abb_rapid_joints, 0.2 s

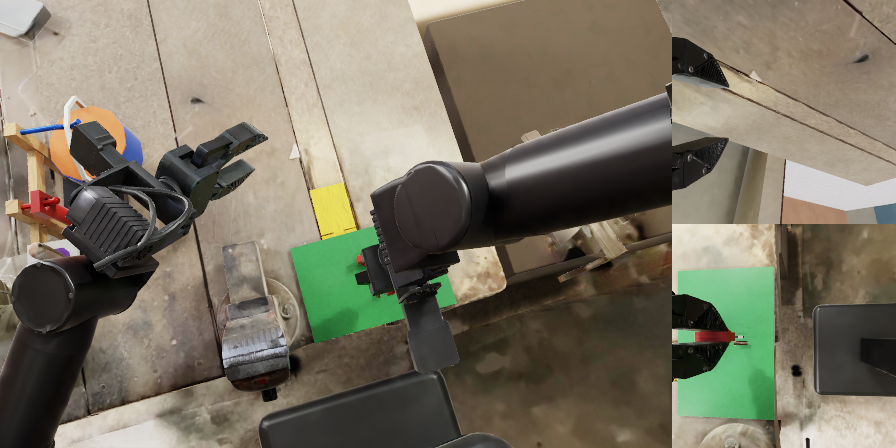R joints -139 -20 145 -128 -10 -9 40, 302 -87 91, 1 1 -100, 0 100 1, 10. L joints -35 42 -32 -110 147 14 59, 523 55 153, 44 -63 -64, 37 -52 77, 54. Camera 206 16 890, 24 -6 -97, -26 -97 0
T_ROB_R: MoveAbsJ [-138.8,-20.1,145.3,-127.6,-10.5,-8.7,39.9], vmax, fine, tool0;
T_ROB_R: g_MoveTo 9.9;
T_ROB_L: MoveAbsJ [-34.8,41.7,-32.4,-110.3,146.6,13.7,59.4], vmax, fine, tool0;
T_ROB_L: g_MoveTo 54.1;

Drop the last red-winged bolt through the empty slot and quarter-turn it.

T_ROB_R: MoveAbsJ [-137.9,-19.5,144.7,-127.1,-10.7,-8.2,39.9], vmax, fine, tool0;
T_ROB_R: g_MoveTo 0.0;
T_ROB_L: g_MoveTo 54.9;
